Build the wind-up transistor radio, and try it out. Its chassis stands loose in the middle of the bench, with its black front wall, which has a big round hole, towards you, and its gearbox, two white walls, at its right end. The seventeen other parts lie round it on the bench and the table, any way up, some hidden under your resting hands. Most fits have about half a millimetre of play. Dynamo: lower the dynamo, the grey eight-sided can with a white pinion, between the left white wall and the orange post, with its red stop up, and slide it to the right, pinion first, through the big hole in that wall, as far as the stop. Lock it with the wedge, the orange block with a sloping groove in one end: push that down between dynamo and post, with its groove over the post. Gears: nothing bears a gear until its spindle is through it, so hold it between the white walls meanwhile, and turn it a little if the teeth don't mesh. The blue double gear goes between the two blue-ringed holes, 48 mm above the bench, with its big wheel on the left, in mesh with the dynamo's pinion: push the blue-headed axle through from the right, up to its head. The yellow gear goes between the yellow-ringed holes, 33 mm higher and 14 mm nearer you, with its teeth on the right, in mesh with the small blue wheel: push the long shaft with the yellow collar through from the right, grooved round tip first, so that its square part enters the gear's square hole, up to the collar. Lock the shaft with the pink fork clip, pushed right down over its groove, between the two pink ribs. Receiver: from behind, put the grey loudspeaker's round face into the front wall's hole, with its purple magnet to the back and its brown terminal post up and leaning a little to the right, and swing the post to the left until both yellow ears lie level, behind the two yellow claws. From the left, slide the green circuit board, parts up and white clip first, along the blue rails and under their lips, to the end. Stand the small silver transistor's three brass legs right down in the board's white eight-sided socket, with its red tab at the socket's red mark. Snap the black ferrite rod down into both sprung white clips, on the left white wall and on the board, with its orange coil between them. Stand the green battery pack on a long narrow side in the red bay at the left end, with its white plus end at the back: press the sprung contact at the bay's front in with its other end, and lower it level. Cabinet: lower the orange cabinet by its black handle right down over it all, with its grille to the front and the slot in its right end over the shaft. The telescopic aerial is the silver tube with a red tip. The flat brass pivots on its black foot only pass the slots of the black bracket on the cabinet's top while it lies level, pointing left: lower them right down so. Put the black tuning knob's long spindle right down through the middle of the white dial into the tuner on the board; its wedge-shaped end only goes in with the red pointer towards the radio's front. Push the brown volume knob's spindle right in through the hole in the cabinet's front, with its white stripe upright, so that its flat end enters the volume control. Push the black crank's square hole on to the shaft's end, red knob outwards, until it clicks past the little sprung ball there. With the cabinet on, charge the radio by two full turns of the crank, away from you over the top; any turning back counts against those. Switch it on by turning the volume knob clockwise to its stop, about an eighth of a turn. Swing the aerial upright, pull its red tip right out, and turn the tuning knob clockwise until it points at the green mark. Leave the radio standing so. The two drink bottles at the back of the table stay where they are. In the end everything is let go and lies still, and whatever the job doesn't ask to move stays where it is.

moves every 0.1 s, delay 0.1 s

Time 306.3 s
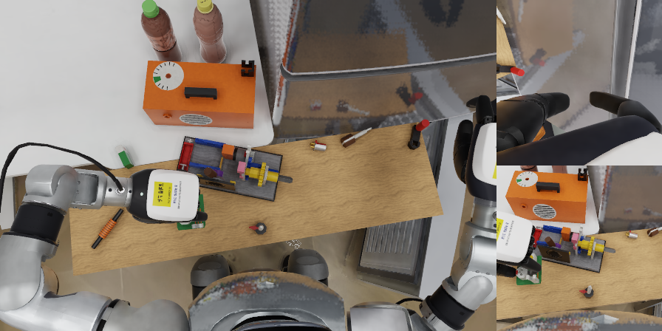C579 R595655302502560580497420560023e570673209 L468694265513597479599489510026e427630235

L494493533512479494490
L493494533510478495490
L493493533508477495490
L493493533506476496490
L491494531504476496490
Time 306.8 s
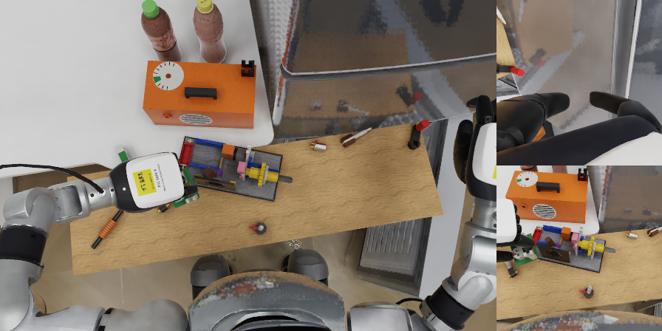C579 R595655302502560580497420560023e570673209 L464693276522598497590481539026e426628228

L491495531502475496490
L490495530500475497490
L490494530499475497490
L489494529497475497490
L489495528496475496490
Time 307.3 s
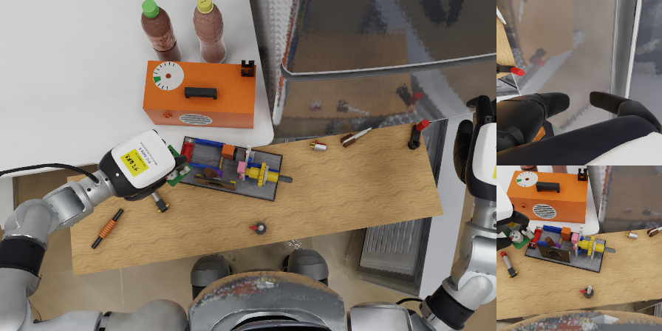C579 R595655302502560580497420560023e570673209 L461693287525597504571479568026e426627226

L489496528494476496490
L489497527493476496490
L491502527492477496490
L491505527491477496490
L496515525491479496490
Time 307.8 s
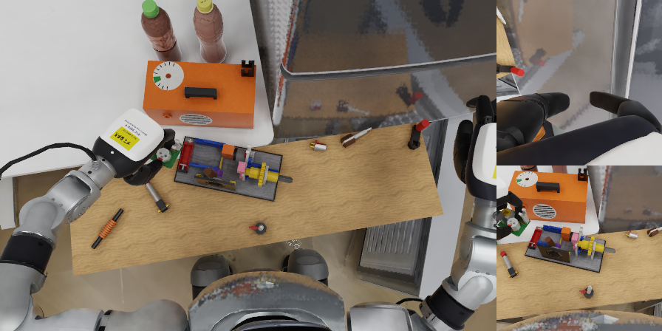C579 R595655302502560580497420560023e570673209 L457695297530595500543486589026e426630228

L498521522491481496490
L496517518494486498490
L496514511498492500490
L498512507501497501490
L501512506503499501490
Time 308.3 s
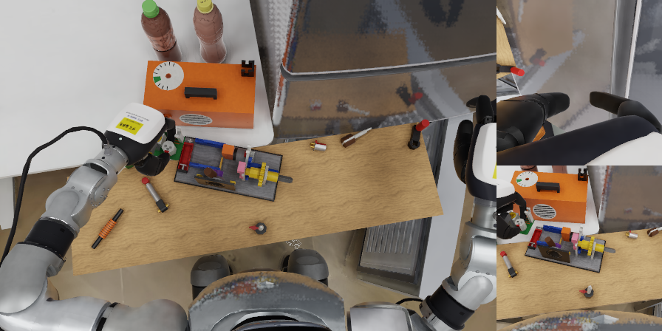C579 R595655302502560580497420560023e570673209 L459704301536593496526495597026e427636233

L501510505503500502490
L498508505503500503490
L498506505503500503490
L499505505503500502490
L499504505503500502490
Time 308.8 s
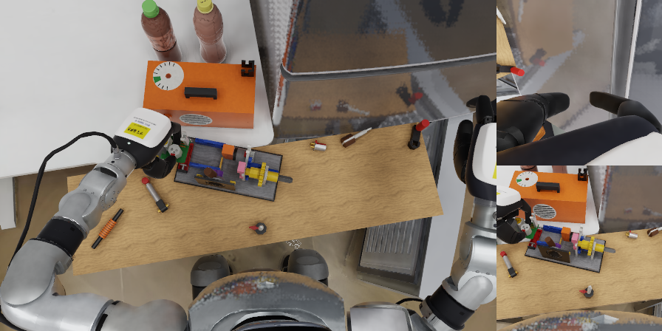C579 R595655302502560580497420560023e570673209 L460709301536593496525494597026e427639234

L499504505503501502490
L499503505503501502490
L498501505502501502490
L497499506502500502490
L496497506503500502490
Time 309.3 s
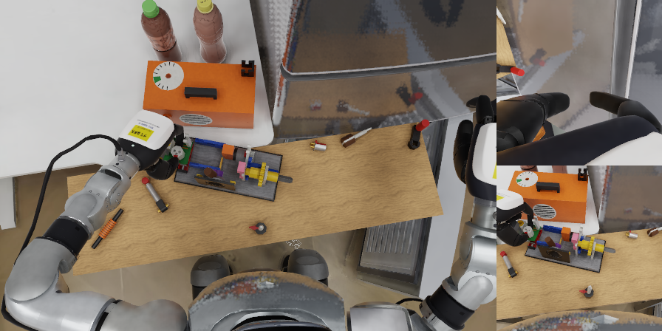C579 R595655302502560580497420560023e570673209 L461712301536593496525494597026e428640235

L497496506503501502490
L497496505503501502490
L497496505503501502490
L498496505
L499496504
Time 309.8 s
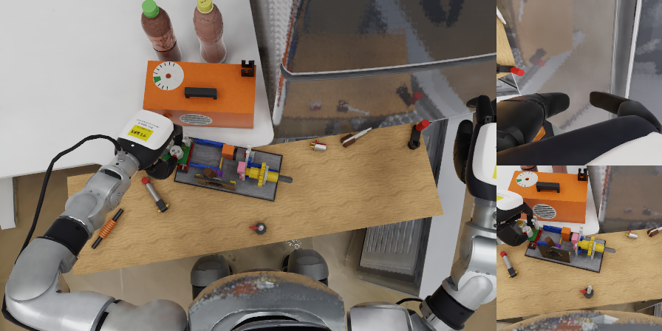C579 R595655302502560580497420560023e570673209 L460712301534594497525493597026e428640235

L499497503
L499498502
hold
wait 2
L501502500500499501490
L503504500500498502490
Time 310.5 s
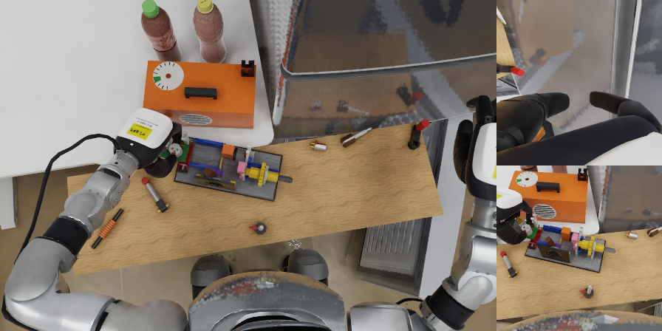C579 R595655302502560580497420560023e570673209 L460711302534594499525492597026e428640235

L504506500500498503490
L505508498500498503490
L506508496
L508506494
L507505495
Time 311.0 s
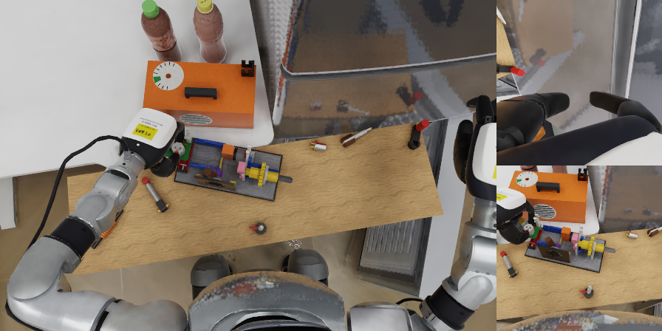C579 R595655302502560580497420560023e570673209 L462712303531595501522491597026e428641235

L507505494
L508505494
L507505494
L508505494
L509505494
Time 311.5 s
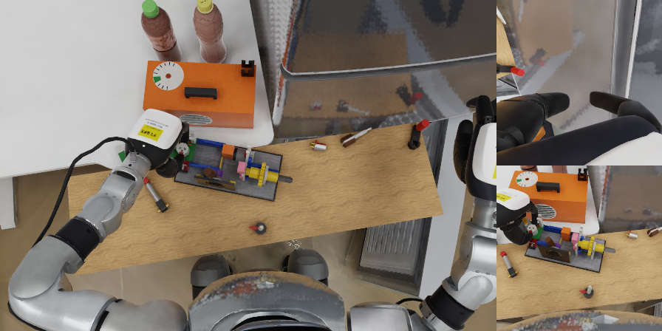C579 R595655302502560580497420560023e570673209 L464712303531595502522491597026e428641235

L508505493
L505505494
L503505495
L502504495
L502504495
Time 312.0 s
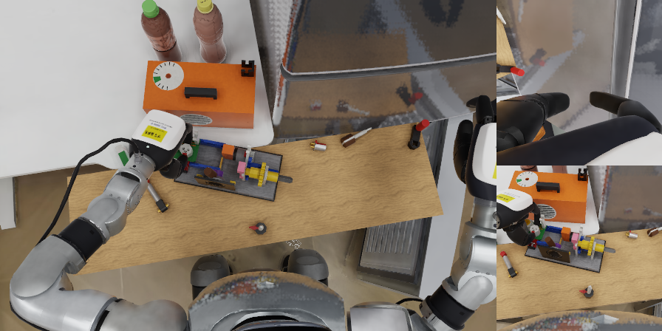C579 R595655302502560580497420560023e570673209 L466712302531595502522491597026e428642235

L502504495
L501504497
L501503497
L500503498
L500500500500500500490
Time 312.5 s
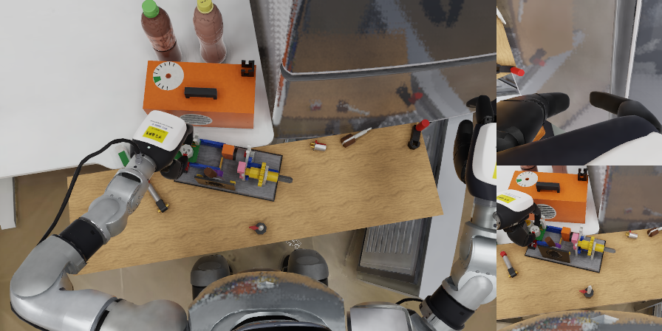C579 R595655302502560580497420560023e570673209 L466712302531595501523492597026e428642235

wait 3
L499499499499499500490
L498499498499498501490
L499499498
hold
L499498501
L499498501
L499498501
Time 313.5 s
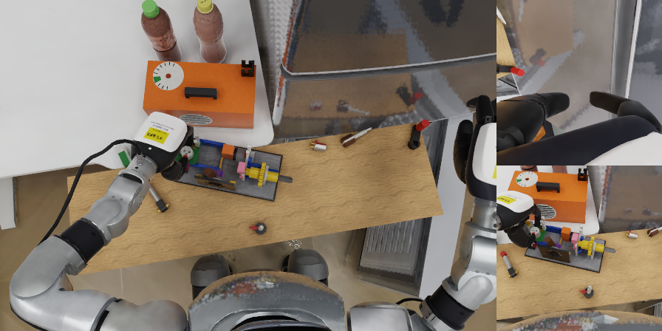C579 R595655302502560580497420560023e570673209 L466712301530596500522493597026e428642235

L499498501
L500498501
L500498502
L500499502
L500499502
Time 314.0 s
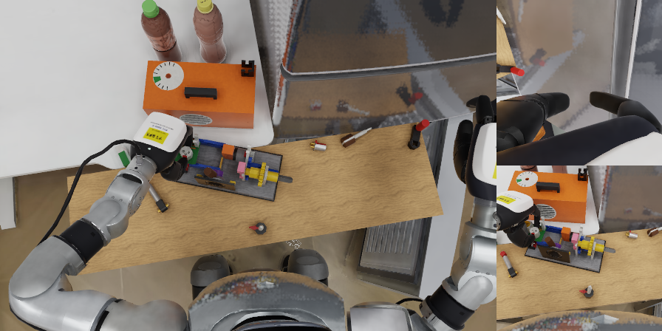C579 R595655302502560580497420560023e570673209 L466712301529596500522493597026e428642235

L500499502
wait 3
L501500501
L501501500
L502502500
L502503500
L501503500
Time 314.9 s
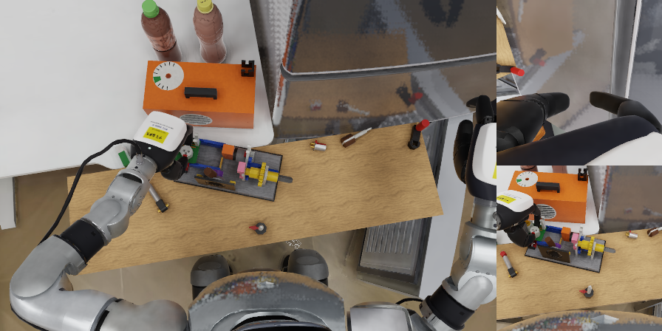C579 R595655302502560580497420560023e570673209 L467712301530595501522492597026e428642235

L499503499
L500500500
hold
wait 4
L500501499
L500503498
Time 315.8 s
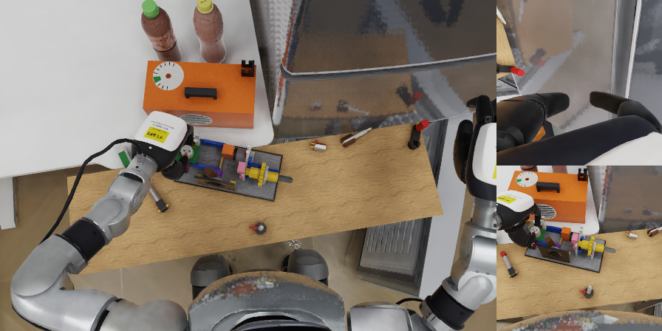C579 R595655302502560580497420560023e570673209 L466713301530595501521493597026e428642236

L500503498
L500503499
L500503498
L500502498
L499502499
L499502499
L499502499
L499502499
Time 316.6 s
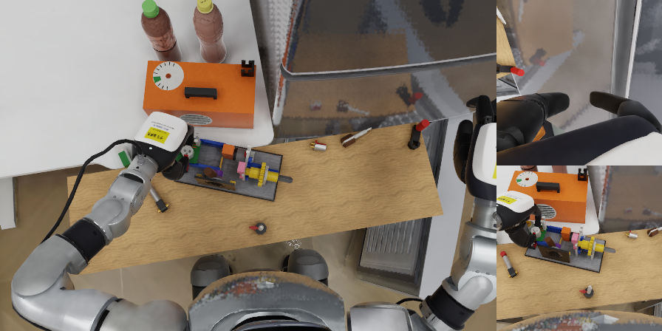C579 R595655302502560580497420560023e570673209 L466713301530595501521492597026e428642236

hold
hold
hold
L500501499
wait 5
L502501498
L504501498
L506501497
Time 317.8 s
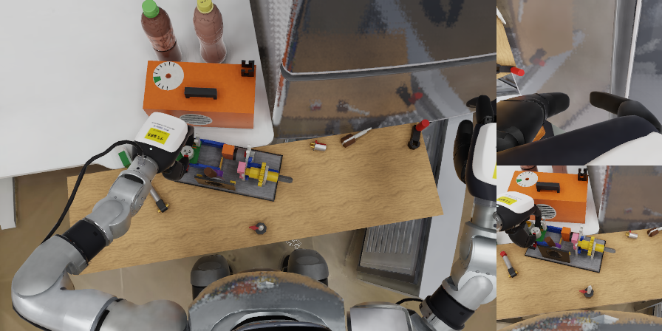C579 R595655302502560580497420560024e570673209 L467713301530595501521492597026e428642236

L508501497
L509501497499501498490
L500500500500500500490
hold
hold
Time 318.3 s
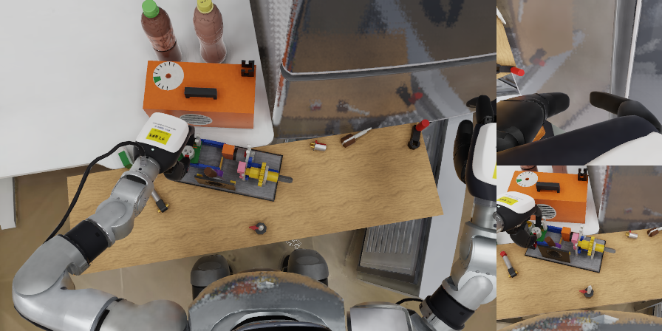C579 R595655302502560580497420560024e570673209 L467713301529596502520492598026e428643236

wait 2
L502500500
L504500499
L505501498
L508501497499501499490
L507501498
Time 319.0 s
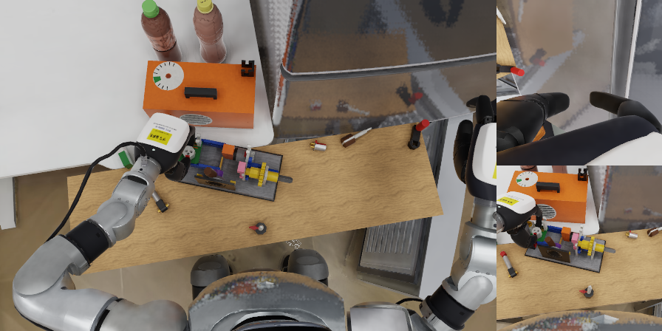C579 R595655302502560580497420560024e570673209 L467713301529596502520492598026e428643236

L506501498
L506501498
L506501498
L506501498
L506501498
L506501498
L506501498
L508501497499501498490
L510501496499501497490
L512500496499501496490
L514500495498501496490
L513500495498501496490
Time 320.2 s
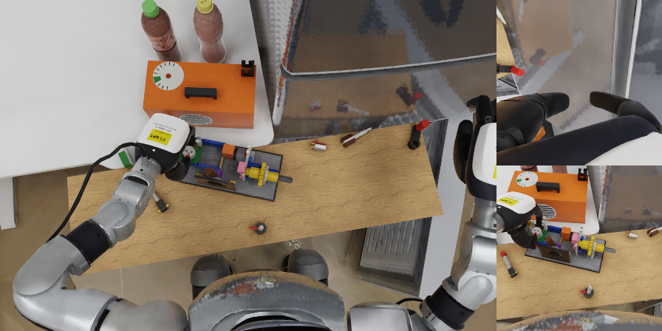C579 R595655302502560580497420560024e570673209 L468713301529596503519492598026e429643236

L513500495498502496490
L507500497
L506500497
L506500498
L506500498
